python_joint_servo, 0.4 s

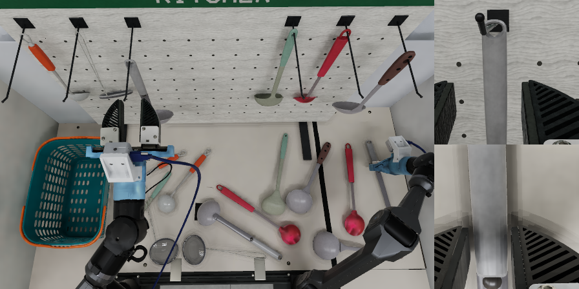R joints -45 133 -112 15 65 -55, 397 -606 15, 27 4 -96, 8 -100 -2, 24. L joints -38 74 -82 91 36 -84, 407 162 508, 99 0 17, 0 -100 -1, 38. Camera 148 4 1021, 32 -2 -95, -2 -100 1
right.servo_j([-0.792, 2.317, -1.962, 0.267, 1.135, -0.957])
right.gripper.move(0.024)
left.servo_j([-0.667, 1.298, -1.424, 1.596, 0.620, -1.471])
left.gripper.move(0.038)

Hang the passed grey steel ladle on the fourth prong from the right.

right.servo_j([-0.798, 2.284, -1.972, 0.260, 1.152, -0.946])
right.gripper.move(0.000)
left.gripper.move(0.039)
